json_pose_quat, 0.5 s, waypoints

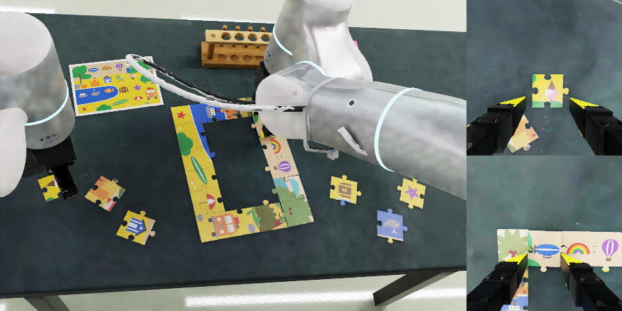R 690 -18 16, 0 0 -100, -98 -19 0, 52. L 554 376 24, 0 0 -100, 91 41 0, 64. Camera 145 206 850, 48 -16 -86, -7 -99 15
{"right": {"position": [0.690, -0.018, 0.016], "rotation": [0.001, 0.772, -0.635, -0.003], "gripper": 0.052}, "left": {"position": [0.554, 0.376, 0.024], "rotation": [0.003, 0.545, 0.838, 0.000], "gripper": 0.064}}

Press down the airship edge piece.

{"right": {"rotation": [0.000, 0.773, -0.635, -0.002], "gripper": 0.067}}
